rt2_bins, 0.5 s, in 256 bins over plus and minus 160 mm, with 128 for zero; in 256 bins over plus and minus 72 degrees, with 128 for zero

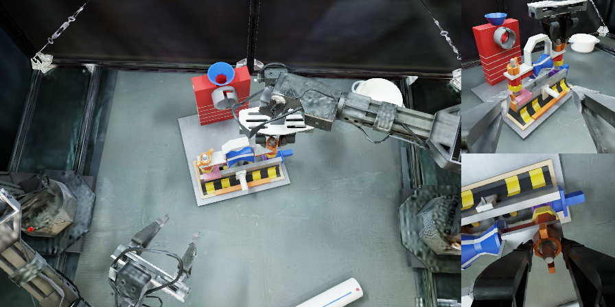R 151 -53 151, -2 -2 -100, 5 -100 1, 25. L -57 126 210, 89 -46 -7, -46 -89 4, 59. Camera -180 24 943, 36 2 -93, 5 -100 0

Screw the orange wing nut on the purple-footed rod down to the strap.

0 128 128 128 128 127 88 255 128 128 128 128 128 128 0
